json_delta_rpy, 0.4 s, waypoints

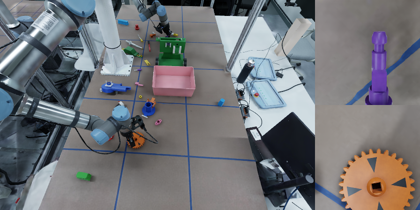R 225 -740 70, -1 1 -100, 52 -85 -1, 88. L 448 410 52, 26 25 -93, -69 72 0, 14. Camera 420 -1132 1012, -3 57 -82, 100 5 0

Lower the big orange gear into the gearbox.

{"right": {"position": {"x": -26.7, "y": -29.4, "z": 5.2}, "rotation": {"roll": -1.1, "pitch": 0.1, "yaw": 0.6}}, "left": {"position": {"x": -0.1, "y": 0.1, "z": 0.1}, "rotation": {"roll": 0.0, "pitch": 0.1, "yaw": -0.1}, "grip": 0.00}}
